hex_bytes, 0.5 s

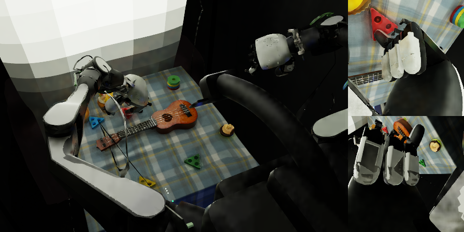R 283 703 855, -1 100 0, 100 1 -3, 56, tips 40 116 72, 44 38 85, 26 79 3, 39 82 -12, 57 74 -22. L -174 826 799, -36 92 -16, 80 39 46, 41, tips 23 -106 81, 23 -43 87, 19 -76 14, 35 -75 4, 52 -75 -7. Camera 857, 0 73 69, 100 0 0

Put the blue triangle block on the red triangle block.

8008008008008008005938008008008008008008008008008008008008008008008077636BC7FF8007FD96D800800800800800800800800800800800800800800800
